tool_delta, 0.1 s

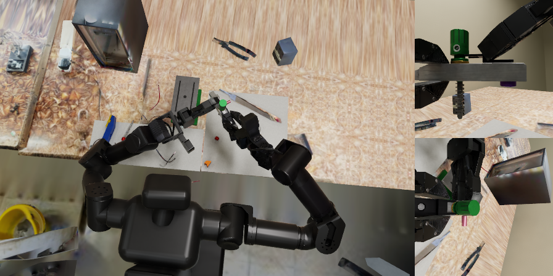R 83 1159 420, -44 53 73, 87 4 49, 28. L 37 1188 491, 87 2 50, -5 100 4, 26. Camera 1445, 0 96 28, 100 0 0

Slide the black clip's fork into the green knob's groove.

R502501503500500500472 L500500500500500500474
